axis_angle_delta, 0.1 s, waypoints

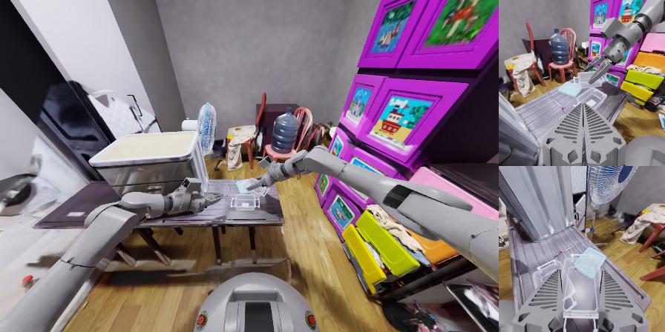R 638 6 107, 40 57 -72, 82 -57 1, 91. L 513 169 140, 61 -60 -53, -70 -71 0, 0. Base. Camera 46 27 658, 81 0 -58, 0 -100 0

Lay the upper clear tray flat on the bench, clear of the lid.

right position: 0.9 -0.9 0.0; rotation: 0.03 -0.02 -1.00 5.3; gripper: 7.9
left position: 0.0 0.1 0.0; rotation: 0.69 0.09 0.72 0.8
base: 0.0 0.0 0.0
